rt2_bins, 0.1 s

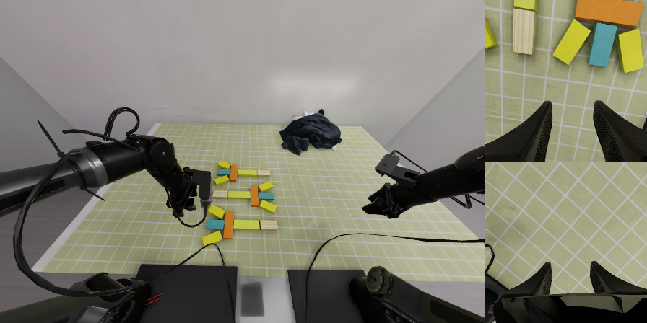R 200 -368 117, 18 16 -97, 64 -77 -1, 45. L 219 179 108, 3 -9 -100, -99 -12 -2, 39. Camera 16 28 504, 68 -1 -73, -1 -100 1

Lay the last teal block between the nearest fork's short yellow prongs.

0 128 128 128 128 128 128 138 134 135 129 126 127 132 157
